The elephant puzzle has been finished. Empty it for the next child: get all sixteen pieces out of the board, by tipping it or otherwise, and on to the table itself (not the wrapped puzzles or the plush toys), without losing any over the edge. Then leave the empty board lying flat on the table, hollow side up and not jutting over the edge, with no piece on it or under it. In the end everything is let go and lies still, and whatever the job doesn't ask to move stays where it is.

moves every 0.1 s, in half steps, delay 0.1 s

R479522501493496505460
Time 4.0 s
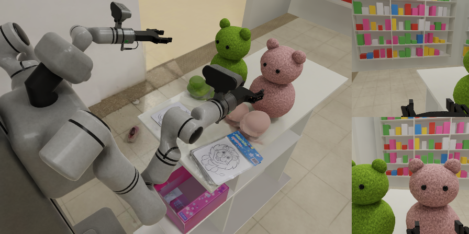C545 R558631416565525572575499433062e478652334 L490634500583527548550500413062e393652439

R459544501486492511460
R454548501485492512460
R455548499484492510469e522492462
R450552501483490511481e530488455
R462548492480492508500
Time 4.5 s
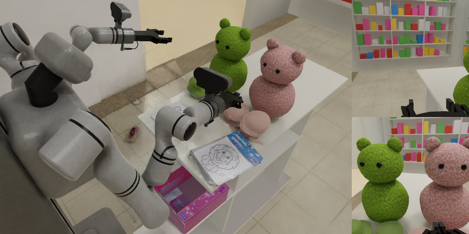C545 R546643418555541573580499440000e480651330 L490634500583527548550500413062e393652439

R462546496482492509500
R452550502483490511500e523488482
R454546501486492511500e527486478
R459544497483492507500
R456550498481492511500
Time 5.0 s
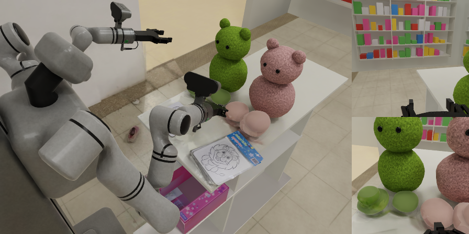C545 R534656417546556569584498446000e485649326 L490634500583527548550500413062e393652439

R456544502486492511500
R456546502486490511500e519490494
R456550502486492511500e522488493
R467544499485492508500
R480526499491496504500
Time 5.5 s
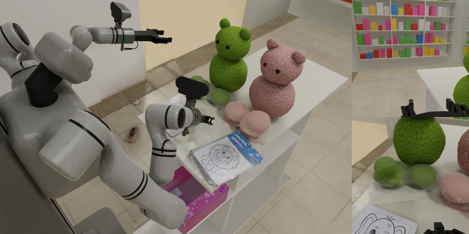C545 R523668418534569564588499453000e488648326 L490634500583527548550500413062e393652439

R487522500494498504500
R487526500495498504500
R486526502496498503500e506496488
R488522501496498503500e509494487
R497516496
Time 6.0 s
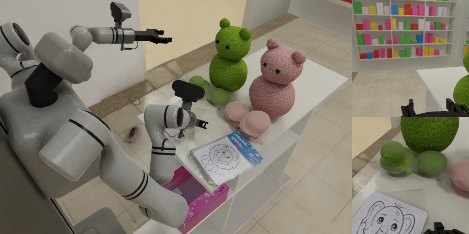C545 R519674418531572562590500455000e488647326 L490634500583527548550500413062e393652439

R496514498497498501500
R494514499
R494514499497498501500
R494514499496500503500e509494496
R495510502e512492495
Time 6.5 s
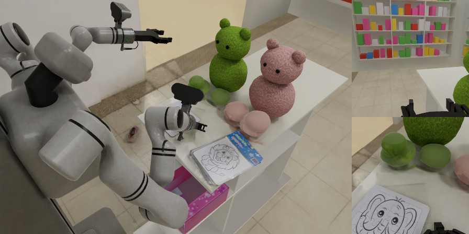C545 R518678418529574560590500456000e489647325 L490634500583527548550500413062e393652439

hold
hold
hold
hold
R500502500
R497504501
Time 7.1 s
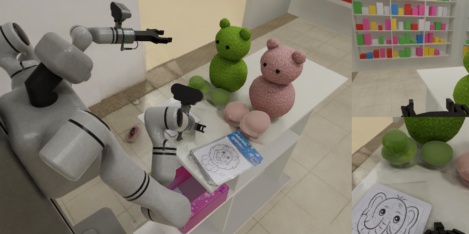C545 R518678418529574560590500456000e490646324 L490634500583527548550500413062e393652439

R493506501
R493506501
R495508502
R497506501
R498508499e505494489
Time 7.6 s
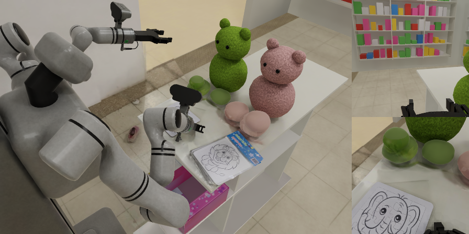C545 R517679418530574560590500456000e489647324 L490634500583527548550500413062e393652439

R498510499e508494488
R500500500500500500500
R500500500
hold
hold
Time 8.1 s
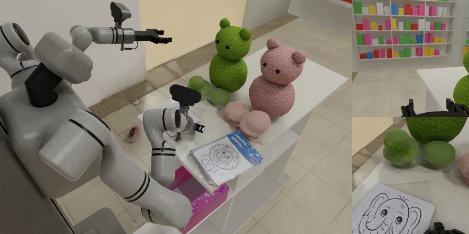C545 R517679419529574561590500456000e490646324 L490634500583527548550500413062e393652439

hold
R495502509 L490516484486506497460
R490502520 L483532467470510493460
R479502536 L475542465464510495469
R474502547 L476542463464510495489e434496520
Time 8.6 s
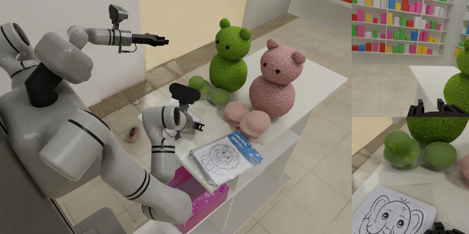C545 R516679423530574561589500455000e491646327 L488638494587531537544483412022e388652439

R469502552e514490543 L475542465464512495500e424494521
R470502550e522484541 L469546473468512497500
R475502548 L472542472466510496500
R475502548 L475542465464510495500
R475502539e517482533 L474544464464510495500e449494494
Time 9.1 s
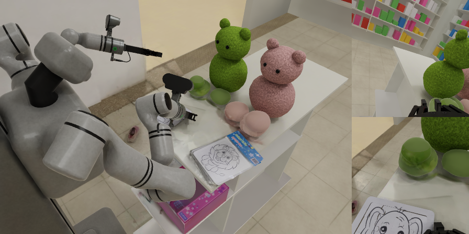C545 R510679435530573561589500455000e494643338 L483648484592535516532453418019e376651440

R478502529e527476523 L474544464464510495500e448492496
R497488505 L471544469466510496500
R503476490 L474542468464510495500
R516464470501498498540 L478538468466508496500
R521458455501496498540e535476457 L482532473471508496500
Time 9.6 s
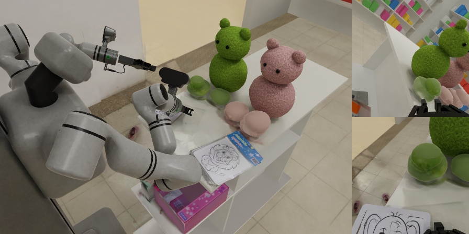C545 R508675436529574561590501457008e498639339 L477658474595532496522428434019e369651438

R527462447501498498540e535474450 L486526475475508496500e483496498
R529468443502496496533 L485528477475506496500e482496500
R528474436504492497521 L481530477475506496500
R527476439503492499510 L482528477477506497500
R528482436504492497500 L484526474477508497500
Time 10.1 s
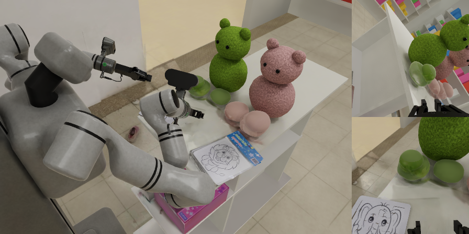C545 R515666422526572564592501462060e503634323 L473665468595526483514415450019e366650437

R527486435505490498500 L485526472475508496500
R529490431504490500500 L487526473475508496500
R529490431505490498500 L489524474475508496500
R528490429505490498500 L489524474473508495500
R528494429504490500500 L489522474476508494500
